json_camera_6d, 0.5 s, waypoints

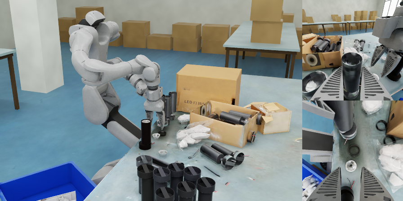R 27 138 1860, 7 85 52, 94 11 -32, 60. L 50 12 1967, 66 62 -43, -68 26 -68, 53. Camera 850, 0 -94 -34
{"right": {"position": [0.027, 0.138, 1.860], "rotation": [0.331, -0.513, 0.792, 0.941, 0.114, -0.319], "gripper": 0.060}, "left": {"position": [0.050, 0.012, 1.967], "rotation": [0.313, -0.743, -0.592, -0.684, 0.256, -0.683], "gripper": 0.053}}

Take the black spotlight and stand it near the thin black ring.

{"right": {"position": [0.027, 0.150, 1.865], "rotation": [0.334, -0.512, 0.792, 0.940, 0.117, -0.321], "gripper": 0.061}, "left": {"position": [0.049, 0.025, 1.971], "rotation": [0.315, -0.744, -0.589, -0.685, 0.251, -0.684], "gripper": 0.036}}
